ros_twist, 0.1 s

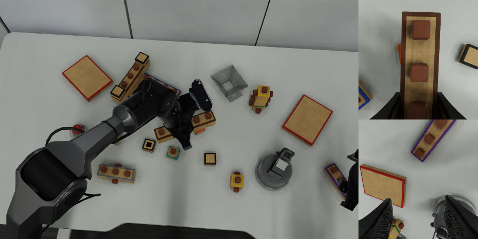R 281 -380 153, 40 2 -92, -85 37 -36, 51. L 381 5 99, 14 -26 -96, -91 -42 -2, 31. Camera 28 -14 943, 40 4 -92, 9 -100 0

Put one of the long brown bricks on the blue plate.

right_twist: {linear: {x: -0.030, y: 0.071, z: 0.098}, angular: {x: -0.32, y: -0.26, z: 0.54}}
right_gripper: {position: 0.051}
left_twist: {linear: {x: 0.110, y: 0.035, z: -0.002}, angular: {x: 0.01, y: 0.05, z: 0.68}}
left_gripper: {position: 0.000}
